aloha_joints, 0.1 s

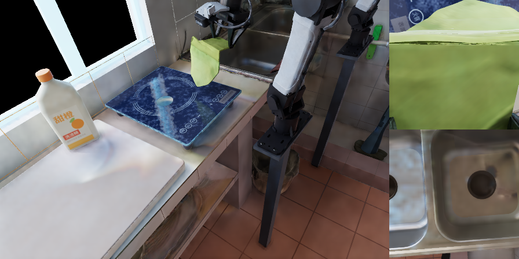R joints -14 77 99 -85 -7 -12, 271 -358 314, 47 1 -88, 0 -100 -1, 98. L joints -16 79 84 -88 -11 -96, 237 276 226, 16 16 -97, 98 -18 13, 65. Camera -201 847 542, 54 -50 -68, -75 -66 -12
[-0.284, 1.386, 1.465, -1.538, -0.199, -1.674, 0.67, -0.242, 1.347, 1.725, -1.482, -0.120, -0.211, 1.00]

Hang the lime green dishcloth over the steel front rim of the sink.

[-0.285, 1.380, 1.462, -1.538, -0.204, -1.668, 0.26, -0.242, 1.347, 1.725, -1.482, -0.120, -0.211, 1.00]
